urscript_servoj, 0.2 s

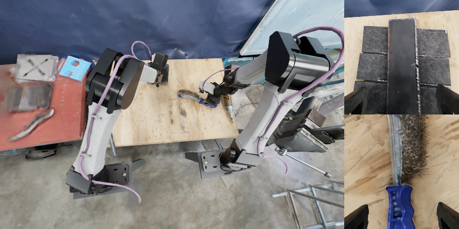R joints -16 133 56 -9 -22 -80, 331 -270 63, 16 35 -92, 90 -43 -1, 67. L joints -30 152 93 5 -16 -20, 512 -6 75, 62 -5 -78, -9 -100 -1, 68. Camera 63 2 741, 26 -9 -96, -13 -99 6
servoj([-0.2816, 2.3248, 0.9771, -0.1657, -0.3854, -1.4019]) # right
rq_move(64) # right
servoj([-0.5257, 2.6606, 1.6188, 0.0884, -0.2756, -0.3493]) # left
rq_move(62) # left

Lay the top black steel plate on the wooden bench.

servoj([-0.3153, 2.4341, 0.9759, -0.0582, -0.4870, -1.4536]) # right
rq_move(66) # right
servoj([-0.5164, 2.7355, 1.7070, 0.1083, -0.2676, -0.3326]) # left
